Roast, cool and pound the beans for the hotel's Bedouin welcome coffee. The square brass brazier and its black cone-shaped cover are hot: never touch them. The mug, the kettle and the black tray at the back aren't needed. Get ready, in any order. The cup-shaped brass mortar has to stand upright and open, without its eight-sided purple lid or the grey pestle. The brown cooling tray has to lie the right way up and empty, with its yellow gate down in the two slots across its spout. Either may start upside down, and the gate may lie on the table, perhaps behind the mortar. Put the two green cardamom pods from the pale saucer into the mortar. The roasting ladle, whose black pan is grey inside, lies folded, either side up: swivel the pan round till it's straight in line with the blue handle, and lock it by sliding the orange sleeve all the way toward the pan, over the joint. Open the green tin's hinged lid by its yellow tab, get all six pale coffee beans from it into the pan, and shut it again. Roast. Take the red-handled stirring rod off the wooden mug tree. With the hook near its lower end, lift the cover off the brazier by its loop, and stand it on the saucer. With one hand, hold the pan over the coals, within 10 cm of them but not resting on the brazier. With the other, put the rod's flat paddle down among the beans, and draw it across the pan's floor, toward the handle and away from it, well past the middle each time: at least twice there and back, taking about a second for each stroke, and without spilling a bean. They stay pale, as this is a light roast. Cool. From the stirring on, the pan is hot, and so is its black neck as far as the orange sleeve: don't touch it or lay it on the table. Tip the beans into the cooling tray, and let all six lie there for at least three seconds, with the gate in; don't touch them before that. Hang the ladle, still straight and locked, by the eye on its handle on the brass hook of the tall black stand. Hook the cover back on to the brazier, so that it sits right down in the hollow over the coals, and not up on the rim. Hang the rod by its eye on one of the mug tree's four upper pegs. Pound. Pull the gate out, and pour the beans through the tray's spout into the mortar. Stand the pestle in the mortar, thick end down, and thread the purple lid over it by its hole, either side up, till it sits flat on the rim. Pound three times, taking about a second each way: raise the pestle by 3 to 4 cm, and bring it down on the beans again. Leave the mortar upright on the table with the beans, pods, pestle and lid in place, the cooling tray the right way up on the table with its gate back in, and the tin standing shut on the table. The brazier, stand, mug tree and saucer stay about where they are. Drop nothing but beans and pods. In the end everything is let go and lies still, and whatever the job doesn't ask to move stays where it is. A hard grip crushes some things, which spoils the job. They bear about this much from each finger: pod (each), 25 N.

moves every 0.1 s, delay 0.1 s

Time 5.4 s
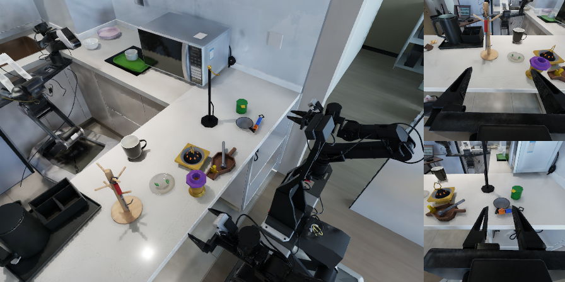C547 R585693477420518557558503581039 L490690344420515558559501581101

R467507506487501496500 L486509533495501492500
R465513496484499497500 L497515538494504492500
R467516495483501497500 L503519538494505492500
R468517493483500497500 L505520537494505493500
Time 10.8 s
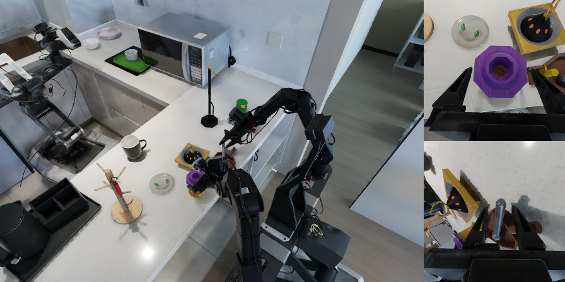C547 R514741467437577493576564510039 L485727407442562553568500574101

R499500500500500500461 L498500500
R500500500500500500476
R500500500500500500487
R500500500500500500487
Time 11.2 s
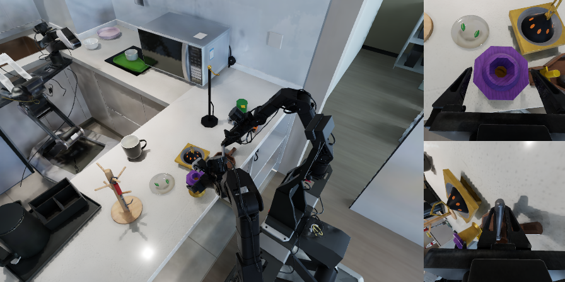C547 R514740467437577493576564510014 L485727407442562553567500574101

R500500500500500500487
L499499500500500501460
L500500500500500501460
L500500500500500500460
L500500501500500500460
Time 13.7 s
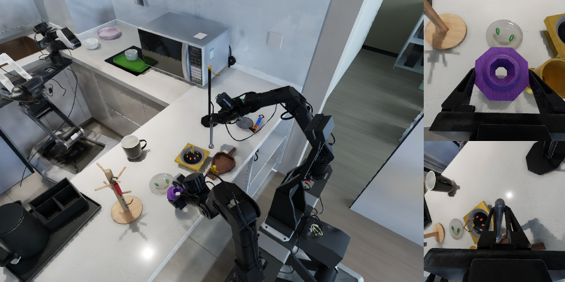C547 R497710480439567542578542546014 L466730388440560553566500575085

R480493511518500500490 L497540494
R480496510518499501490 L498538495
R480501511518499501490 L500529497
R481505511518500500490 L500522497
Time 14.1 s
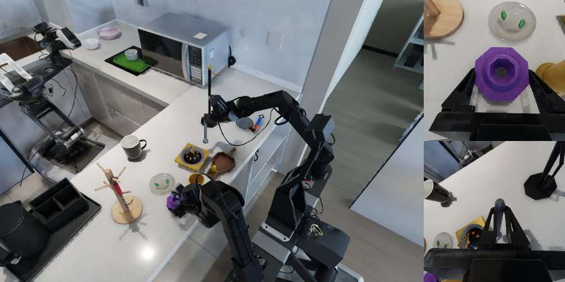C547 R489708485439554558578528556014 L465743387440561552566500575085

R482509511518500499490 L501512499
R482512510518499499490 L500505500
R483514511518500499490 L500502500500500500516
R483515512518500499490 L500501500500500500516
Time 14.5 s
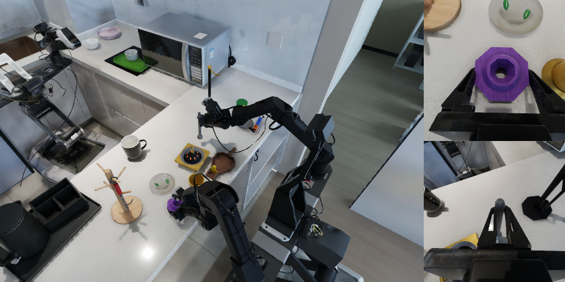C547 R482710490439537570578511561014 L465745387440561552566500575085

R485513511515500500490 L500501499499500500514
R487510511513501501490
R493504507507501501490
R498500503
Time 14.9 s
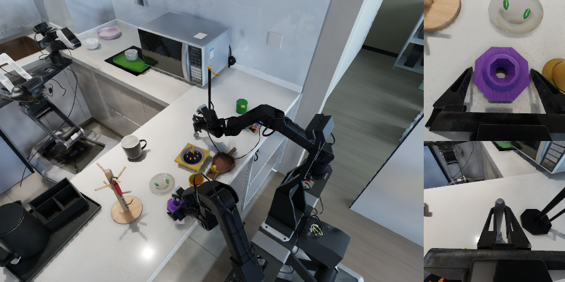C547 R477717493440526576578499562014 L465745387440561552566500575100

R500494502 L509491493
R500492502 L517482486
R500493502 L514471489500501500460
R500494502 L507464497501502500460
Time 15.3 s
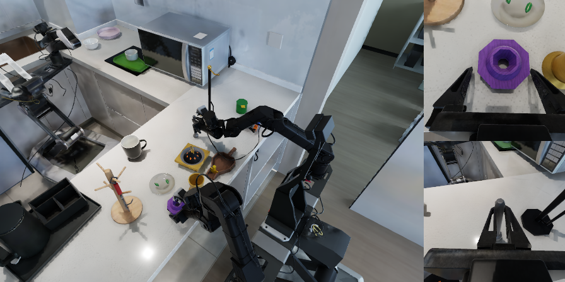C547 R477717493440526576578499562014 L469742382442564549566501575087

R500495502 L492468510500503500460
R500497501 L481476520500504500460
L475485526498504498472
L475491526495505496488
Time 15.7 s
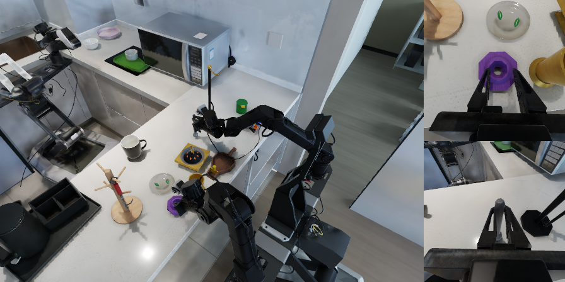C547 R477715493440525576578500562014 L465733388446566552570502571028

L478497529493507495500
L480500530491509494500
L483505531489510492500
L485507529490510492500
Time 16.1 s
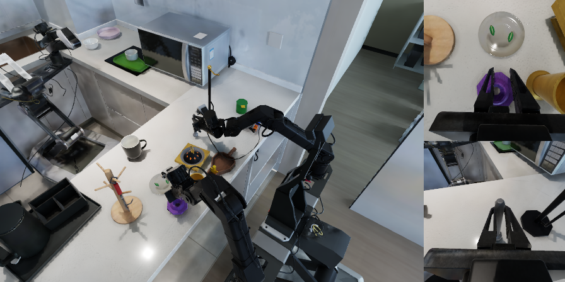C547 R477715493440525576578500562014 L458732399459577549579504561027

L490507519493507495500
L493509515494505495500
L495508514493506495500
L494506516494506496500
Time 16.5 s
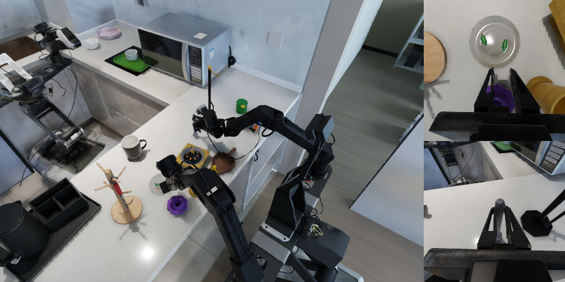C547 R477715493440525576578500562014 L455734405469584545585504553027

L496506514495505496500
L498505509497503497500
L498505507498503498500
L498504506497503498500
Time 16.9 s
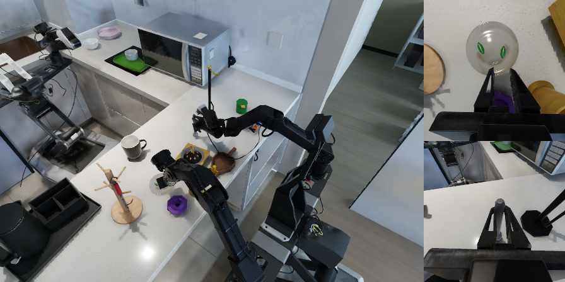C547 R477715493440525576578500562014 L454735409474587542588503548027

L497503508497503498500
L498504508497503498500
L498504508497503497500
L499504506498502498500
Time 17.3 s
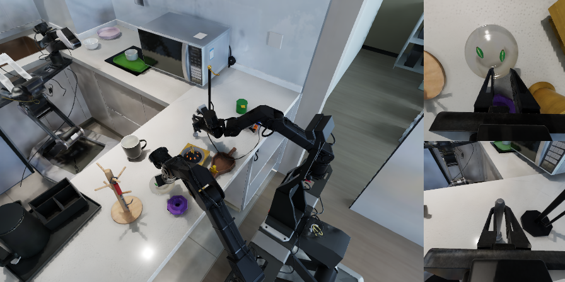C547 R477715493440525576578500562014 L453736411478590539589502545027

L499503504
L500502501
hold
hold
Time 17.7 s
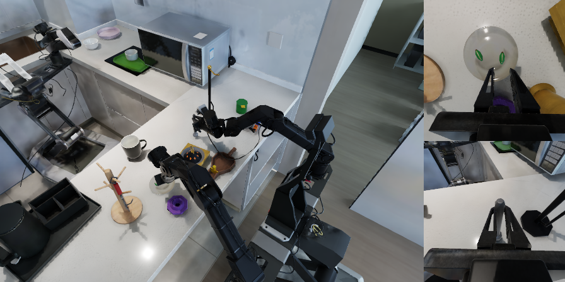C547 R477715493440525576578500562014 L452737412479590539590502544027

hold
R500503500
R501506499501499500490
R501509499
R502512499
R501511499
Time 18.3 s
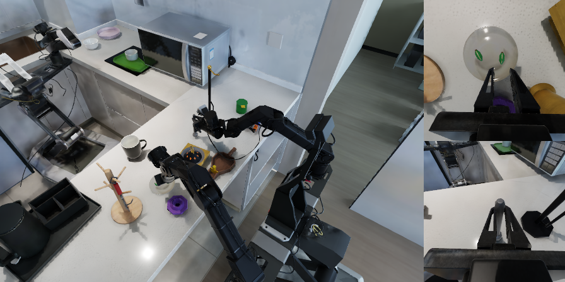C547 R477716493439523576578500563014 L452737412479590539590502544027

R501510500
R500510500
R500510500
R501510500
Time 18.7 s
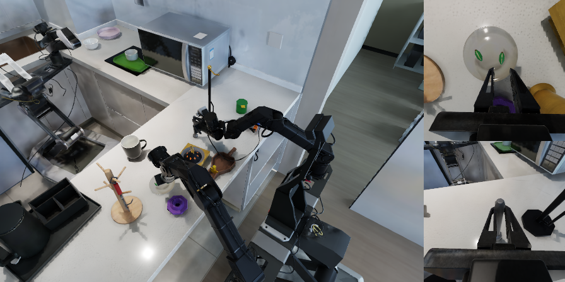C547 R477718493439523576578501563014 L452737412479590539590502544027

R501511500
R501512500
R501510500
R501510500
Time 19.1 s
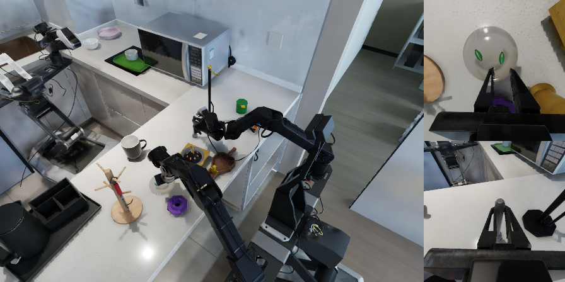C547 R477718493439522576578502563014 L452737412479590539590502544027

R501510500
R501510500
R501510500
R500500500500500500490
hold
